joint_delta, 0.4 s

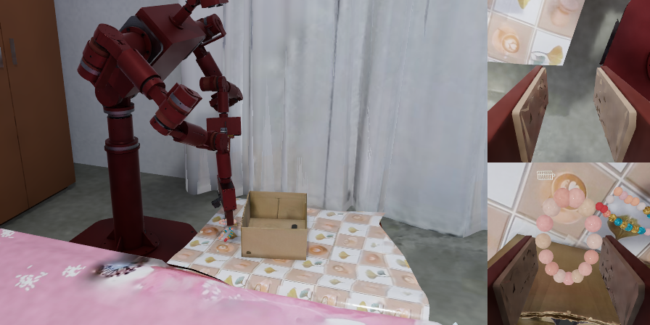R joints 11 72 -14 -86 -128 -63 52, 366 -246 110, 7 3 -100, -49 87 -1, 38. L joints 19 75 -9 -124 -22 97 -18, 193 151 211, 12 -23 -97, -94 -33 -4, 27. Camera 959 -1740 905, -32 88 -34, 94 34 0

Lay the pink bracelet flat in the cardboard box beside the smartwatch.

R584516544491588436466492 L500500500500500500500499
